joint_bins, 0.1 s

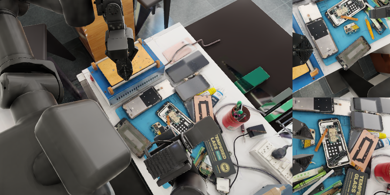R joints 87 -126 -94 -156 -160 -14 -81, 289 -39 108, 33 24 -91, 1 -97 -25, 30. L joints 40 97 69 -144 39 38 -87, 261 204 176, -12 -29 -95, -90 43 -2, 0. Camera 136 -122 791, 21 33 -92, 85 -53 0

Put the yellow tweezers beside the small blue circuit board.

121 126 135 127 126 124 129 74 129 130 128 125 129 129 131 0
